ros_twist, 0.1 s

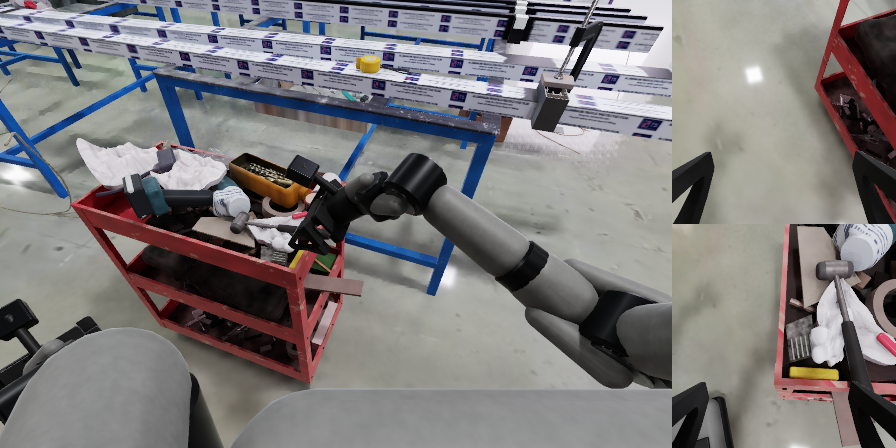R 494 121 -28, 21 70 -69, 96 -29 0, 89. L 309 530 -147, 51 57 -64, 74 -67 0, 89. Base. Camera 62 64 407, 71 0 -70, 0 -100 0

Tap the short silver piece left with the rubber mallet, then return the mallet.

right_twist: {linear: {x: 0.000, y: 0.000, z: 0.000}, angular: {x: 0.00, y: 0.00, z: 0.00}}
right_gripper: {position: 0.089}
left_twist: {linear: {x: 0.000, y: 0.000, z: 0.000}, angular: {x: 0.00, y: 0.00, z: 0.00}}
left_gripper: {position: 0.089}
cmd_vel: {linear: {x: 0.041, y: -0.026}, angular: {z: 0.01}}
